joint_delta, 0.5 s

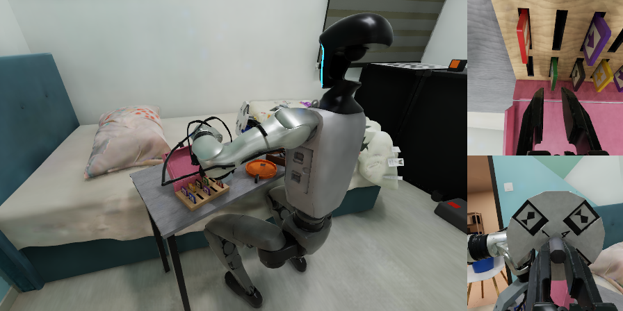R joints -14 -22 39 -25 32 -8 10, 234 69 325, 45 73 52, 88 -45 -14, 15. L joints -29 60 -22 -3 58 -57 -56, 278 228 144, 34 3 -94, -11 99 -1, 20. Camera -272 501 563, 70 -51 -49, -59 -81 0

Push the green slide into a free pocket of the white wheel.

R500500500500500500500485 L507488495505527506515499
